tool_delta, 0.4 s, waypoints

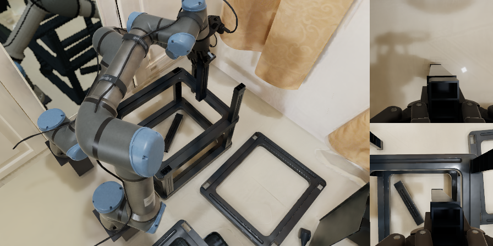R 75 849 848, 16 98 14, 65 0 -76, 27. L 65 1261 1231, 15 98 14, 65 0 -76, 27. Camera 1494, 0 84 55, 100 0 0

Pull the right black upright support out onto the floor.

R634485595500500500473 L500500500500501500473
